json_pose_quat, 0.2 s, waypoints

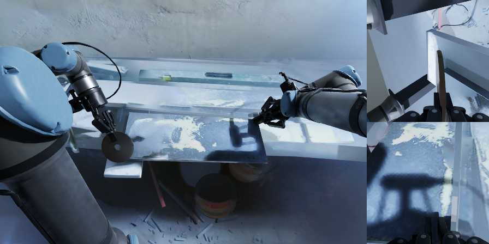R 534 -239 775, -11 76 -64, 99 14 0, 11. L 424 272 816, -64 -43 -64, 70 1 -71, 7. Camera 80 0 1477, 53 5 -85, 5 -100 -3
{"right": {"position": [0.534, -0.239, 0.775], "rotation": [0.320, -0.595, -0.684, -0.275], "gripper": 0.011}, "left": {"position": [0.424, 0.272, 0.816], "rotation": [0.122, -0.575, -0.699, 0.408], "gripper": 0.007}}

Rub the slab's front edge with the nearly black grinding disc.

{"right": {"position": [0.534, -0.239, 0.770], "rotation": [0.321, -0.596, -0.683, -0.274]}, "left": {"position": [0.427, 0.272, 0.813], "gripper": 0.000}}
